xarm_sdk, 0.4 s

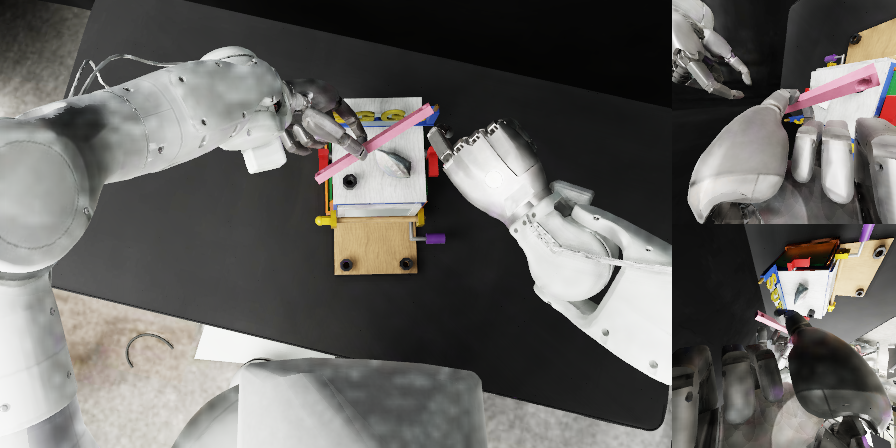R 489 -55 312, 59 20 -78, -50 -67 -55, 26, tips -45 -78 197, -43 -110 197, -24 -78 96, -5 -82 91, 16 -87 80. L 472 63 245, -38 -79 -48, 58 20 -79, 14, tips -42 83 194, -42 105 193, -25 77 99, -5 79 94, 14 83 85. Camera 245 48 1012, 15 4 -99, 24 -97 0
right.set_servo_cartesian([489.2, -55.5, 311.9, -144.9, -17.1, -48.7])
right.set_gripper_position(234)
right.move_thumb(-45.3, -77.7, 196.7)
right.move_index(-42.9, -110.4, 197.0)
right.move_middle(-24.2, -77.7, 96.4)
right.move_ring(-4.6, -81.8, 91.2)
right.move_little(16.1, -87.3, 80.4)
left.set_servo_cartesian([471.6, 62.8, 245.0, -121.3, 22.8, 141.1])
left.set_gripper_position(127)
left.move_thumb(-41.8, 82.9, 193.6)
left.move_index(-41.8, 104.7, 193.4)
left.move_middle(-25.4, 76.8, 99.3)
left.move_ring(-5.3, 79.3, 94.0)
left.move_little(13.6, 82.9, 84.6)

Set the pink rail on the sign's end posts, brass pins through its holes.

right.set_servo_cartesian([498.3, -79.2, 313.7, -144.8, -17.2, -48.7])
right.set_gripper_position(256)
right.move_index(-42.8, -110.3, 197.0)
right.move_ring(-4.6, -81.7, 91.3)
left.set_servo_cartesian([471.5, 62.8, 245.0, -121.3, 22.8, 141.1])
left.set_gripper_position(0)
left.move_thumb(-41.8, 82.8, 193.6)
